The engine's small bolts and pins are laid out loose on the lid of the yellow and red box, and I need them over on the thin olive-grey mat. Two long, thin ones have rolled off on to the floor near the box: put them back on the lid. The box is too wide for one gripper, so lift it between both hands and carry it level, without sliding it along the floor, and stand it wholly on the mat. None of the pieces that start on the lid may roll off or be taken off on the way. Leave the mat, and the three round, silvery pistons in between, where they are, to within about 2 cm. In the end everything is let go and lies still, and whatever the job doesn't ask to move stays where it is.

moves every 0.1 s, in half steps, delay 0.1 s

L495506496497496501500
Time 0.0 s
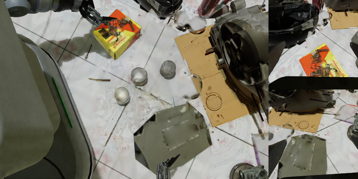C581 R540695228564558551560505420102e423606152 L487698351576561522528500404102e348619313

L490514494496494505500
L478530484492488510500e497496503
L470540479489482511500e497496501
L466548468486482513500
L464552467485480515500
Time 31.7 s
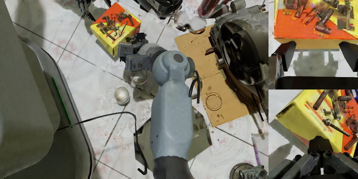C581 R493728334460572557509441581000e516634210 L477727352543579458431499428070e421583405

R470466515508498508500 L528472469496502494500
R475458503506498507500 L535462454496504494500
R480450491507498505500 L541456444494504493500
R487448479508498506500 L546454432494504493500
R489450474508500506500 L549456425494504493500
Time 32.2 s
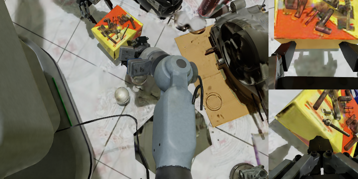C581 R495725329461572557509442581000e517632205 L478724347543580457430499429070e421582405

R493456469507500505500 L551460420494504493500
R493460469507500505500 L551464420494504493500e519512497
R492464466508500508500 L549468419494504493500e519516495
R491466466508500508500 L548470416494504493500
R491470466508500506500 L546474415493506495500
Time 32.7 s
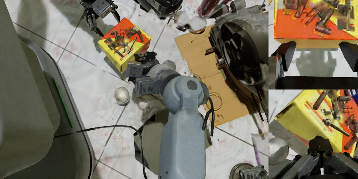C581 R502721314463572558512442580000e518625191 L486720332542580456428500430070e426584404

R491472466508498506500 L547476418493506495500
R492476466508498506500 L547476418494504493500
R492476468507498505500 L546478417494504493500e533528488
R491478466507500505500 L544478416493504495500e531530487
R492478466508500506500 L546476417493504495500
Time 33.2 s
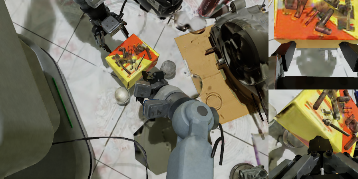C581 R507720301464572559514442580000e516620181 L492720320541580455427500432070e434589402

R492480466508498508500 L546476417494506493500
R494480467506498507500 L546476417494506493500
R496482468507500505500 L546476417494504493500
R496482468508500506500 L546476415493504495500
R494482467508500506500 L545476415493504495500e531534478
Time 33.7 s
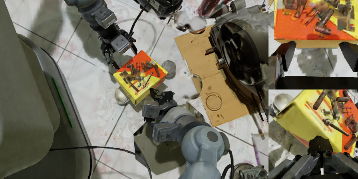C581 R513720286465572560515441580000e514614172 L498720305540580454425500434070e444595398

R498482469507500505500 L547476418494504493500e527536477
R498482469507500505500 L547474418492504492500
R498484469508500506500 L546476417494504493500
R500484470508500506500 L546476417493504495500
R500486470507500505500e502476486 L546476417493506495500
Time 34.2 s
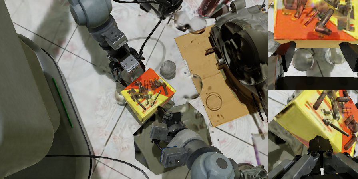C581 R519720272467572561517441579000e512607164 L504720291538580453423499436070e451603392

R501484472507500505500e503474488 L547474420494504493500
R500486470508500506500 L546474417494504493500e529534467
R500488470508500506500 L544476416493504495500e526534463
R502490470507502505500 L544476416492504494500
R502492470507500505500 L544478416492504494500
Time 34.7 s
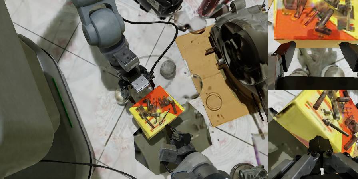C581 R526720256468572562519441579000e512600160 L512720275537580452421499439070e460610383

R503492473508500506500 L546482417493504495500
R503498473508500508500 L543486418493504495500
R502502475506500507500 L542488420493504495500
R500514478507500505500 L541500424493504495500e520538452
R500524485507500505500 L539508428493502495500e515542450
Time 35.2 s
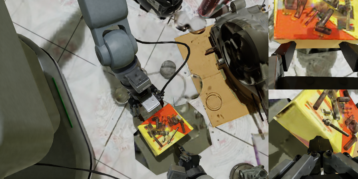C581 R532723242470572563521441578000e516595161 L519723262536579451419500441070e467616374

R493534497507498505500 L529520441493500495500
R489538511507498505500 L526524453493502495500
R483524521506498507500 L519510465493502495500
R479518524506498507500e520516530 L516504468495500496500e496522479
R482516527507498505500 L518504468493500495500e491524481
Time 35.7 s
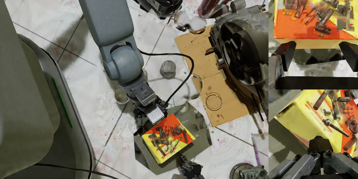C581 R534732237470572563522441578000e519598166 L521732257535579450419500442070e468623366

R481508529507498505500 L517496470493500497500
R483506530507500505500 L518492473493500495500
R482508527507500505500e517510527 L519492471493500495500
R479508528507498505500e520508530 L515492469493502495500
R479506528507496505500 L517490470493502495500
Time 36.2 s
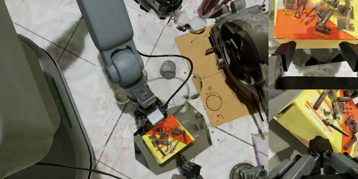C581 R534737236470572563522441577000e522601171 L521736256535579450419499441070e466626364

R481504529507498505500 L517490470493500495500e493516486
R479506528507500505500 L515492469493500495500e490518487
R479506530507500505500e514510528 L512490470493500497500
R480504533507498505500e519508532 L515490474494500498500
R482498532505496504500 L518482473493500495500
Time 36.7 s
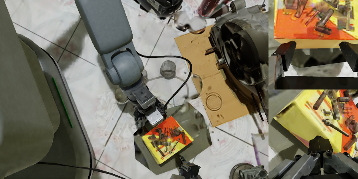C581 R534740235470571563522441577000e524602174 L521740256535579450419499442070e465629362

R482496532505498504500 L516480472495500496500
R481494531507498505500 L515478474495500496500
R480494533507498505500 L515478474495500496500
R480494533507498505500 L515478474493500495500
R480494533507500505500 L515478474493500495500
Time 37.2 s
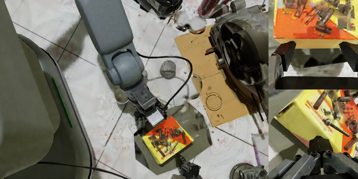C581 R535740235470571563522441577000e525602176 L521740256535579450419499441070e465629362

R480494533507500505500 L515478474493500495500
R480494533505498504500 L515478474493500495500
R480494533505498504500 L515478474493502495500
R480494533507498505500 L515478474495502496500
R480494533507498505500 L515478476495500496500
